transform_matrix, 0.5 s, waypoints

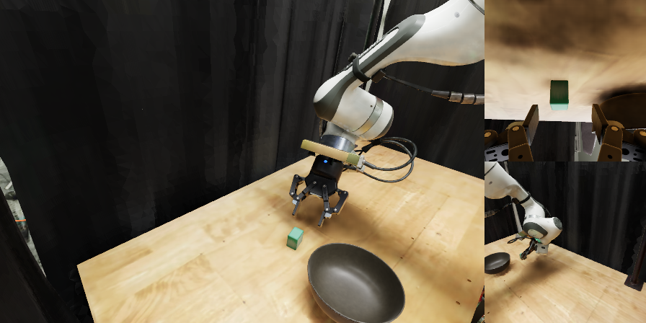R 557 147 55, -25 68 -69, -94 -35 1, 63. Camera 262 568 481, 71 -52 -48, -58 -82 2
matrix: 0.235 -0.939 -0.253 0.557 -0.652 -0.345 0.676 0.147 -0.721 0.006 -0.693 0.055; gripper: 0.063

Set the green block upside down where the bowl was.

matrix: 0.210 -0.948 -0.238 0.552 -0.638 -0.318 0.702 0.182 -0.741 0.004 -0.671 0.023
